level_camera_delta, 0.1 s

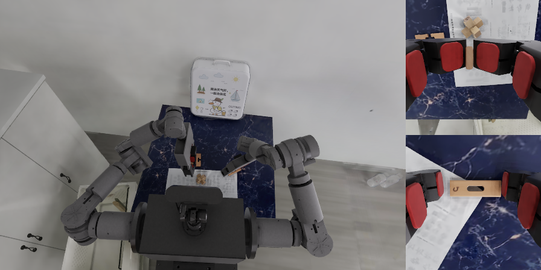R 191 1309 584, -14 97 22, 89 2 46, 106. L -50 1150 524, 12 99 -6, -16 -4 -99, 2. Camera 1333, 1 84 54, 100 -1 0

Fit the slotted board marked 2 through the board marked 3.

R500500500500499500454 L500500500500500500498
